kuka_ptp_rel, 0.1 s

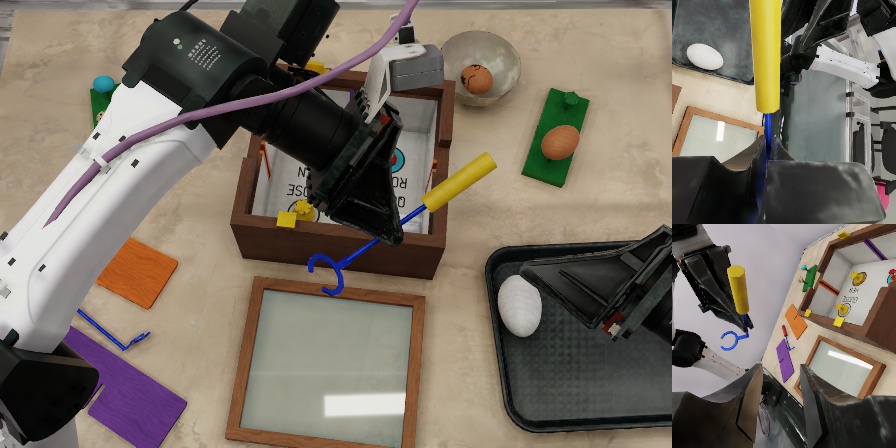R joints -13 31 34 -11 -61 48, 202 -187 288, 68 73 -9, 36 -43 -82, 36. L joints -38 112 123 -71 58 12, 238 -51 306, -31 -83 -47, -78 -7 63, 5. Camera 0 2 855, 40 0 -92, -1 -100 0

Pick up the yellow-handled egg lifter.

R: PTP_REL {A1 0.96, A2 0.90, A3 -0.30, A4 1.10, A5 0.01, A6 -0.69}
R: GRIP(35.7)
L: PTP_REL {A1 -0.58, A2 -0.35, A3 -2.10, A4 1.36, A5 -0.23, A6 1.79}
L: GRIP(0.0)
